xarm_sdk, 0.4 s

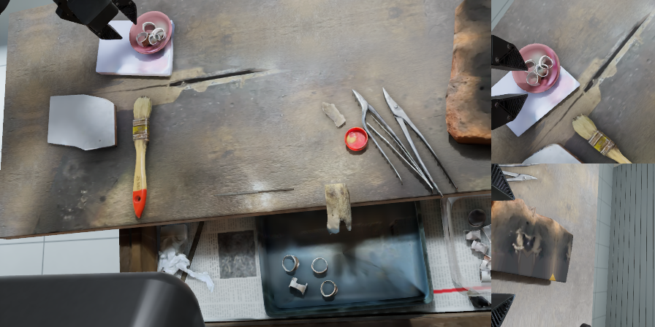R 365 -339 145, 76 22 -61, 25 -97 -3, 103. L 550 288 101, -1 0 -100, -70 71 1, 29. Camera 142 -202 869, 20 31 -93, 6 -95 -30
right.set_servo_cartesian([364.9, -339.4, 145.2, -177.1, -52.5, 12.4])
right.set_gripper_position(850)
left.set_servo_cartesian([549.5, 287.6, 101.3, 179.5, -0.3, -135.2])
left.set_gripper_position(242)

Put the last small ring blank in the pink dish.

left.set_servo_cartesian([552.5, 286.9, 107.1, 180.1, 0.0, -135.1])
left.set_gripper_position(237)
